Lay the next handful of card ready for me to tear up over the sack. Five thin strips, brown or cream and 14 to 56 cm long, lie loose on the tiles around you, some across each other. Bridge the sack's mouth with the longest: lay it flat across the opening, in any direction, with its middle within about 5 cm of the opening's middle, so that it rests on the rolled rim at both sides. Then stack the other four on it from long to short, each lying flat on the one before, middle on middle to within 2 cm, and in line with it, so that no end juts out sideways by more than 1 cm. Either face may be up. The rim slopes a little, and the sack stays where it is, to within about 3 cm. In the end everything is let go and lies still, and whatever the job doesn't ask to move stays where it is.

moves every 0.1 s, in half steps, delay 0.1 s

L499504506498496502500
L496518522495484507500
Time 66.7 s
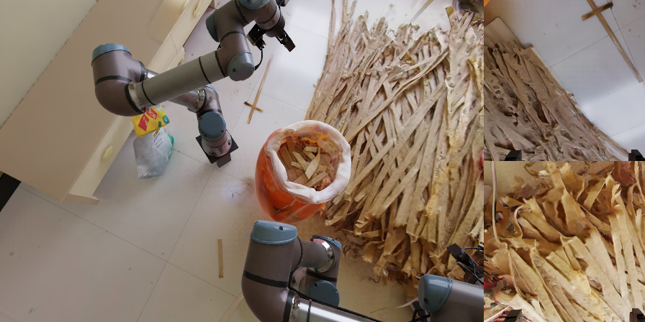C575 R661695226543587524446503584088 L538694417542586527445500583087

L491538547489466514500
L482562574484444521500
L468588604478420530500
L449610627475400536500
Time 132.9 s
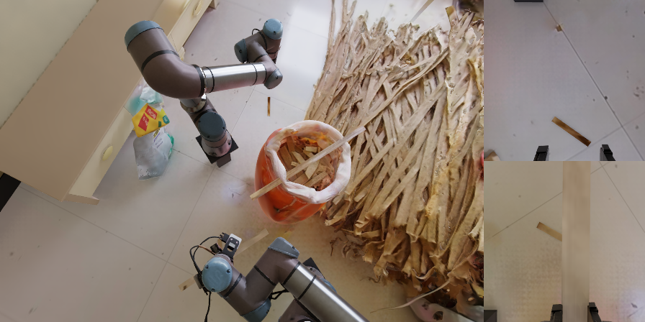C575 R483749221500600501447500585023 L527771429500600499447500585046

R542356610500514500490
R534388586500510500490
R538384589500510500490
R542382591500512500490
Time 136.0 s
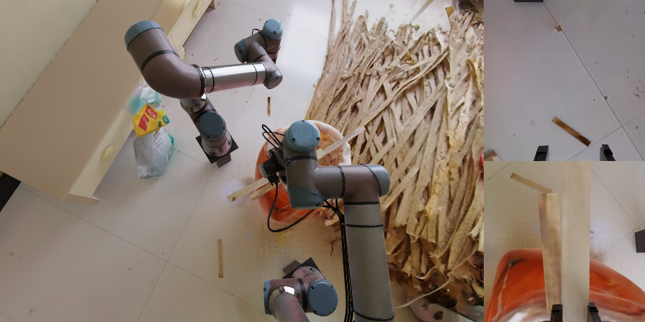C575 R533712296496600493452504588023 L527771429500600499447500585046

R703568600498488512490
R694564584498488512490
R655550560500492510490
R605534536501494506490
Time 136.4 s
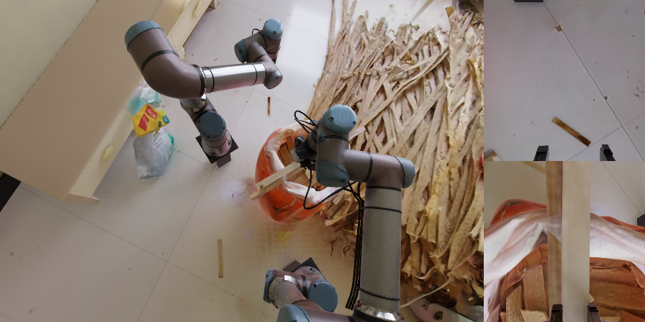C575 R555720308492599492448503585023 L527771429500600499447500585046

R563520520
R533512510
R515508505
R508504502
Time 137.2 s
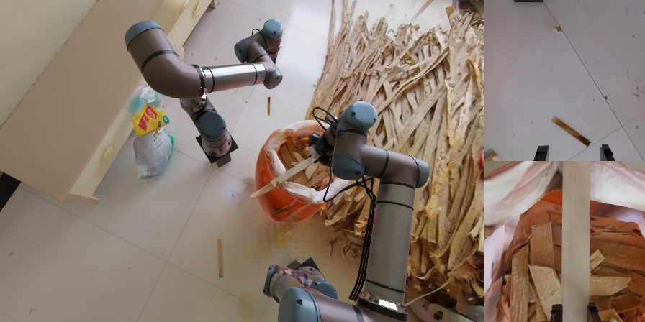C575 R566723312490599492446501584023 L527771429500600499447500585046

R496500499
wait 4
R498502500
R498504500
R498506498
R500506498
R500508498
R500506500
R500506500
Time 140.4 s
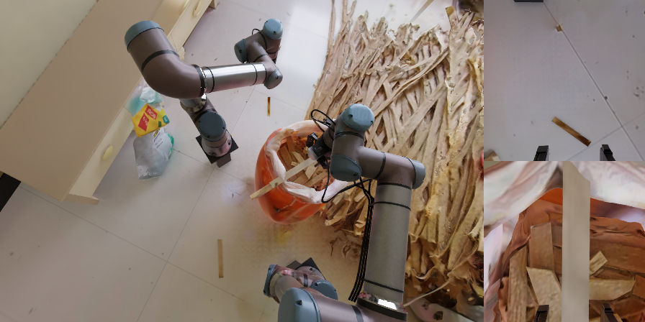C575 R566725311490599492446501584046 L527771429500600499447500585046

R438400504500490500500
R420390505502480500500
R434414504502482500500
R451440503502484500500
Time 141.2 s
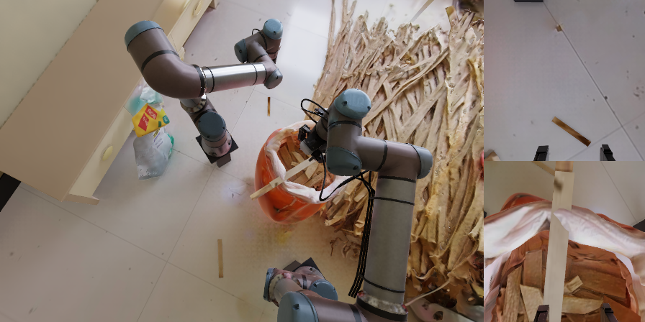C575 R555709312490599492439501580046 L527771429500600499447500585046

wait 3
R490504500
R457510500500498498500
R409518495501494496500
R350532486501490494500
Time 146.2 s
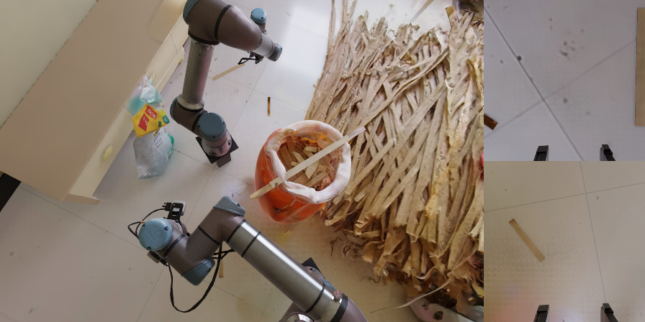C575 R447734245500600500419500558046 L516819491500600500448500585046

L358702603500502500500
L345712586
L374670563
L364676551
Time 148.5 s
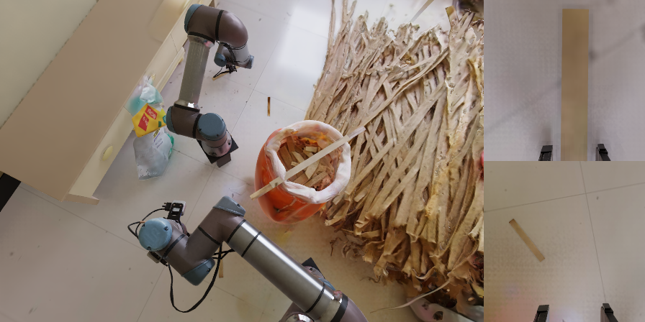C575 R447734245500600500419500558046 L477872511500600500449500586039

L496508497498500500493
L498506498
L498506500
L498506498
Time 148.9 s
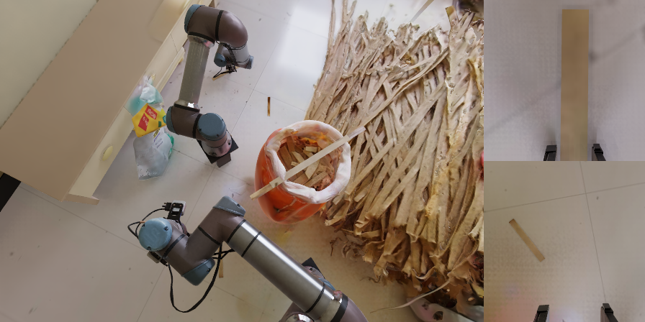C575 R447734245500600500419500558046 L477873511500600500449500586032

L498504498
L498504498
hold
hold
hold
L498502498
L496502497
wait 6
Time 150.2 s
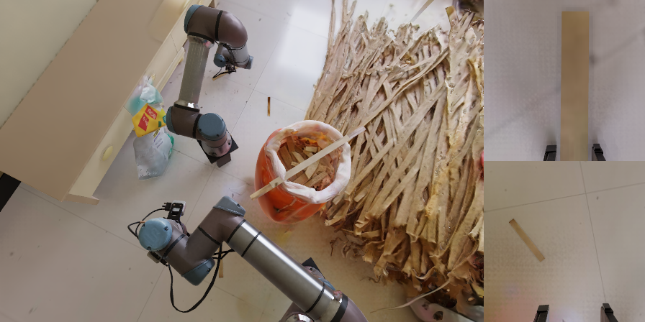C575 R447734245500600500419500558046 L476874510500600500449500586032

L498502500
hold
hold
hold
hold
L498498500
L498494498
L498494498
L498496498
L498498500
L500500502
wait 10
L500498500502500500493
L500498500502500500493
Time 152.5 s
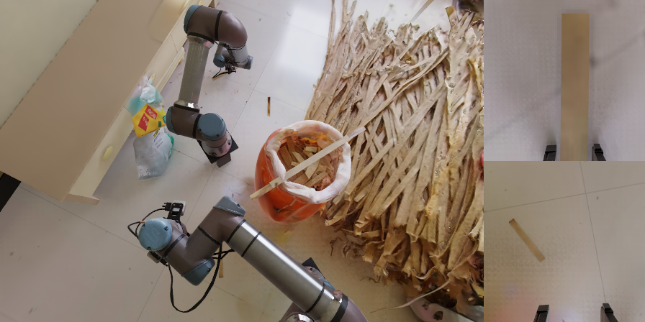C575 R447734245500600500419500558046 L476874510500600499449500586032

L500498500500500500487
L502500498500500500487
L500500500
L500500500500500500504
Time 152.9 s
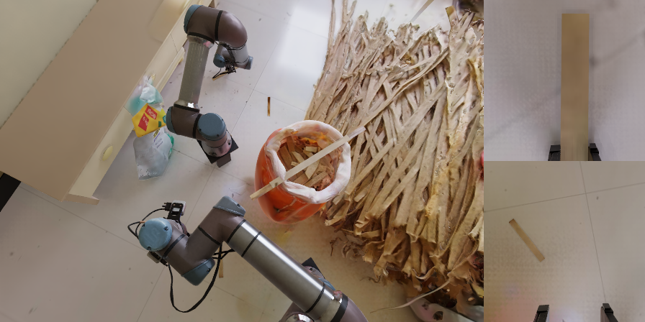C575 R447734245500600500419500558046 L476874510500600500449500586024

L503484496500500500505
L502482498500500500505
L502484498500500500505
L504484501500500500474
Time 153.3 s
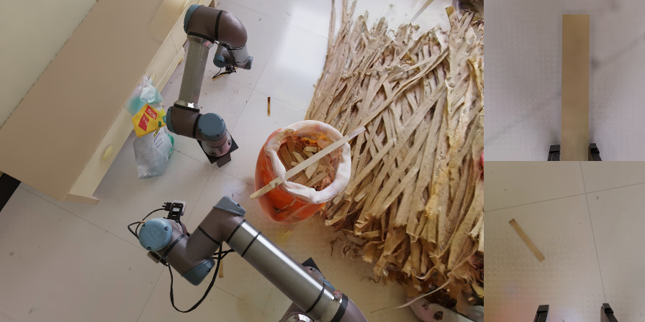C575 R447734245500600500419500558046 L476873509500600499449500586027

L504490501500500500472
L504492501502500500472
L502494502502500500472
L502494502502500500485
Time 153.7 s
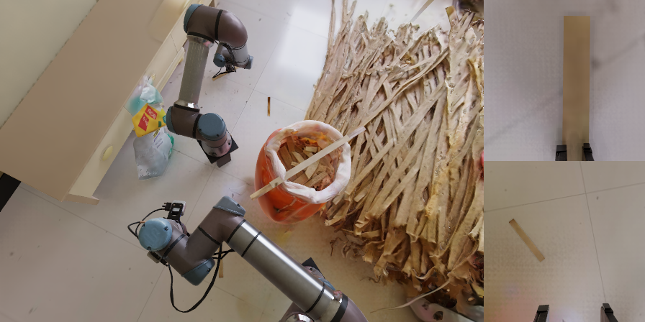C575 R447734245500600500419500558046 L476872509500600499449500586007

L502494502
L502494502
L502494502
L502494502
L501494504
L501494504
L502496502
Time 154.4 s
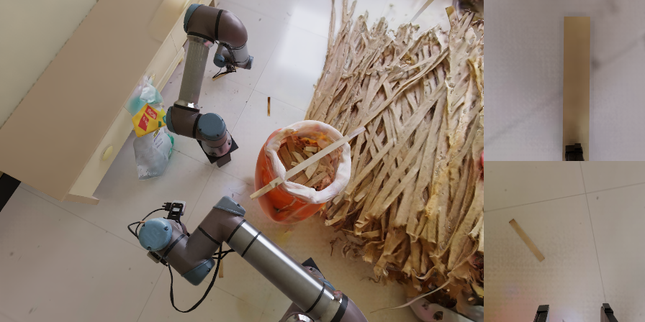C575 R447734245500600500419500558046 L476872509499600500449500586000

hold
hold
L502496500500500498540
L502494500500500498540
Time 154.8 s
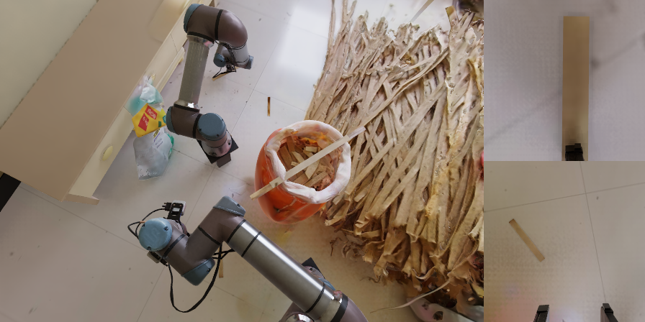C575 R447734245500600500419500558046 L476872509499600500449500586000

L502496502500500498540
L500496500500500500540
L500498502500500500533
L500498500500500500517
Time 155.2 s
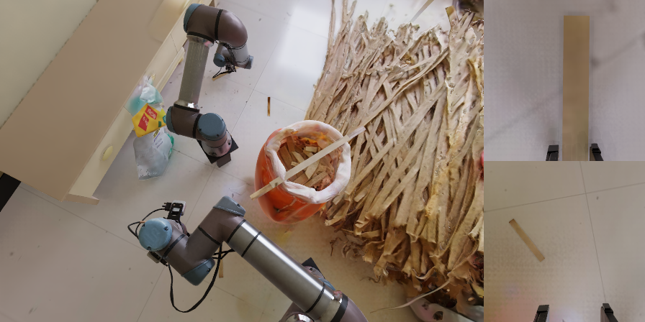C575 R447734245500600500419500558046 L477871509500600500449500586034

L500500500500500500505
L500500500500500500506
hold
L498502502
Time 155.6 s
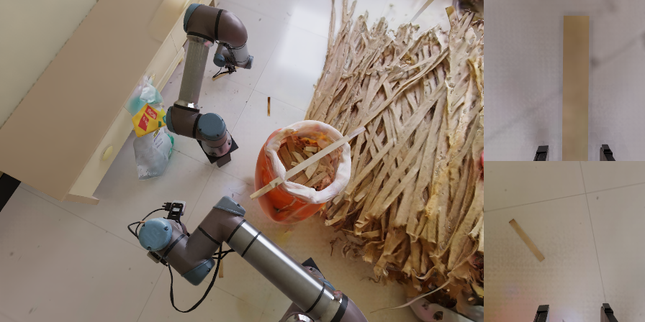C575 R447734245500600500419500558046 L477871509500600500449500586046

L497506504
L497508506
L497508506
L498508502
L498508500
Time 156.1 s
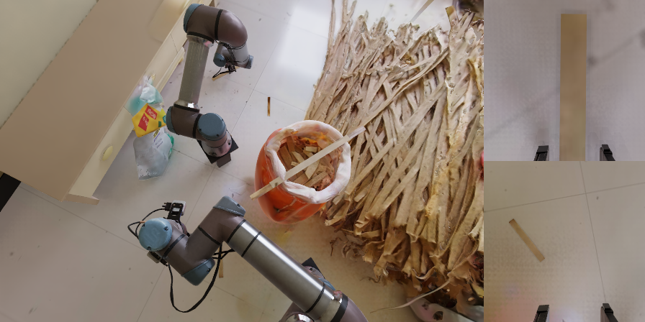C575 R447734245500600500419500558046 L477871510500600501449500586045

L498506500
L498506498
L498506498
L498504498
L498504498
L498504498
L498504498
L498504498
L498504498
L498504498
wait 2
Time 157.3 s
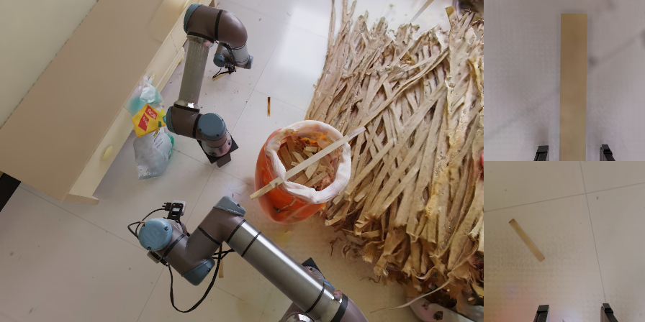C575 R447734245500600500419500558046 L476872510500600500449500586045

hold
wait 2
L500500502500500500493
L502502500500500500493
L502504500500500500493
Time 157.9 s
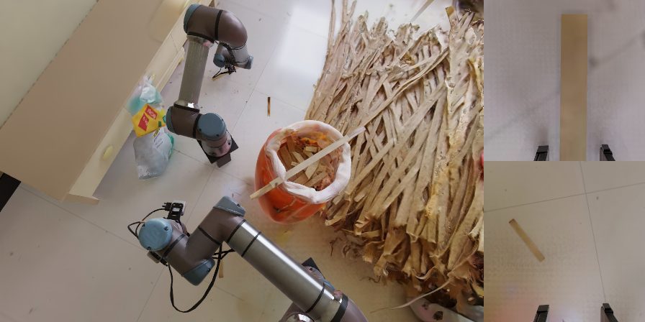C575 R447734245500600500419500558046 L476872510500600500449500586045

L502506500
L502506500500500500491
L502506500500500500493
L502506498500500500493
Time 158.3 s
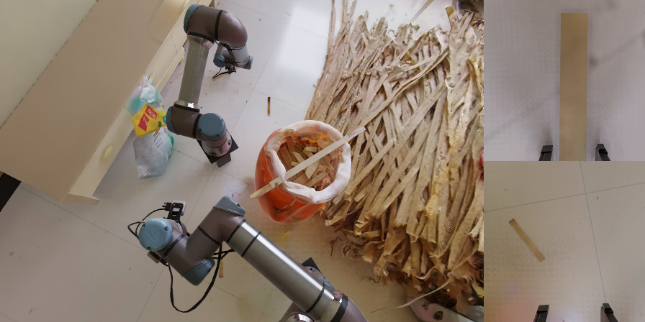C575 R447734245500600500419500558046 L476873510500600500449500586038

L502506498500500500493
L502504498
L502504498
hold
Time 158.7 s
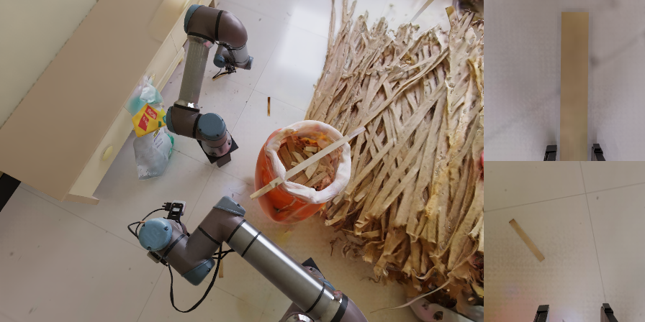C575 R447734245500600500419500558046 L476873510500600500449500586031

hold
hold
hold
L500500500
L498502500
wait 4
L496498497
L496494497
L496494497
L496496497
L496498497
hold
hold
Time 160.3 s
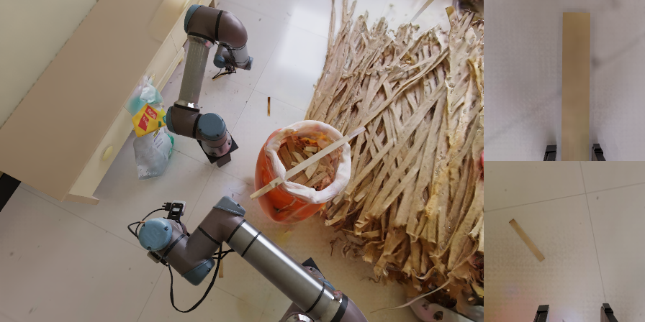C575 R447734245500600500419500558046 L476874509500600500449500586032

hold
hold
hold
hold
hold
hold
hold
hold
hold
L498496500
L498494500
L498494500
L498496500
L498498502
L498500502
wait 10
L502500500500498500493
L502500500500498500493
L500500500500498500487
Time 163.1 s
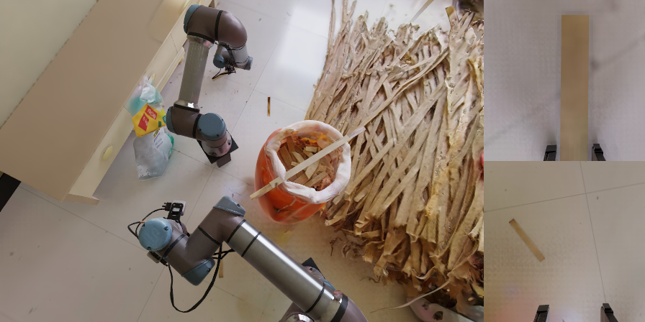C575 R447734245500600500419500558046 L476874509500600500449500586032

L500500500500498500487
L500500500500500500473
L500500500500500500475
L500500498500500500477
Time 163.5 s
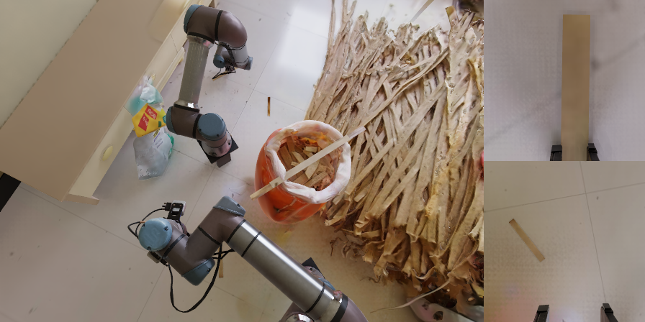C575 R447734245500600500419500558046 L476874509500600500449500586023

L500500498500500500477
L500500498500500500477
hold
L503482496
L507464497
L518430483
L530398473
L546374450
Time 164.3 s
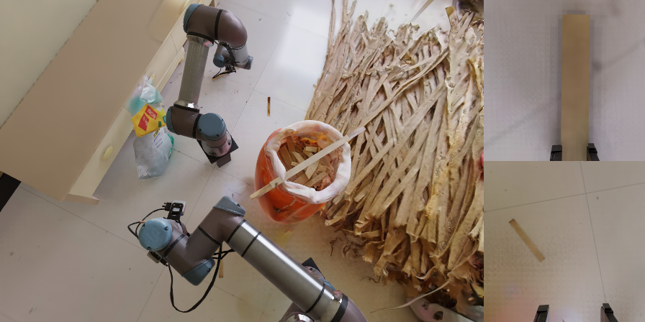C575 R447734245500600500419500558046 L476870508500600500449500586023

L560358430
L572352412
L559386428
L562388420
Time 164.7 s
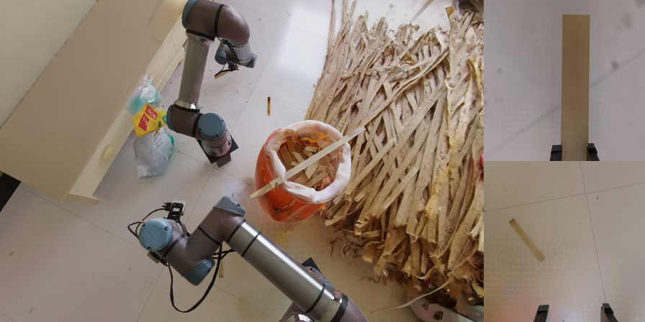C575 R447734245500600500419500558046 L483855501500600500449500586023

L568388413
L574378400
L582372389
L564400412
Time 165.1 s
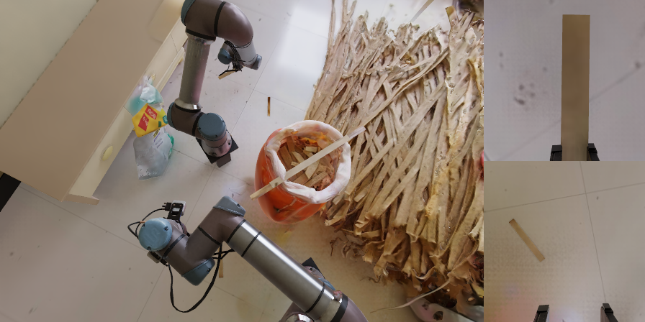C575 R447734245500600500419500558046 L491841490500600500449500586023

L565398406
L565396403
L574386390
L578378380
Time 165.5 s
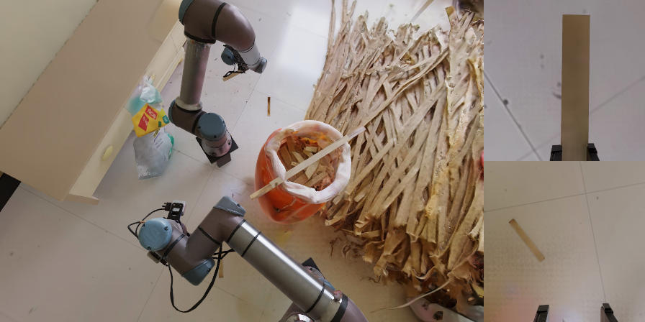C575 R447734245500600500419500558046 L499828479500600500449500586023

L561404406
L562402402
L563400396
L569390385
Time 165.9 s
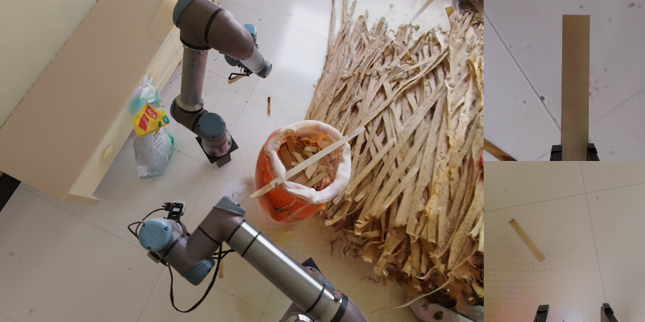C575 R447734245500600500419500558046 L507816466500600500449500586023

L575380374
L558406401
L558404399
L559400393
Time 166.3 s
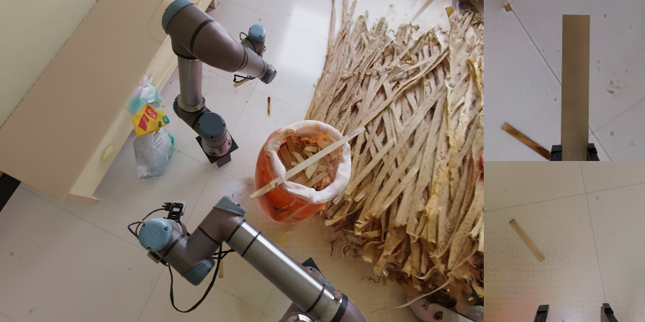C575 R447734245500600500419500558046 L516803453500600500449500586023

L563390382
L567380372
L552406398
L552404396
